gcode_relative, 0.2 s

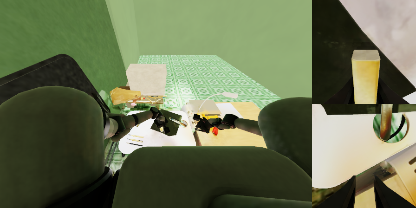R 400 -264 102, 20 38 -90, 88 -47 0, 23. L 452 15 29, -1 1 -100, -42 91 2, 26. Base. Camera 64 58 726, 69 0 -72, 0 -100 0

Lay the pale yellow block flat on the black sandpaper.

T1 G91 G1 X0.0 Y0.0 Z0.0 A0.0 B0.0 C0.0 S24.2
T2 G91 G1 X9.5 Y-7.3 Z0.4 A-0.2 B0.0 C-0.2 S0.0
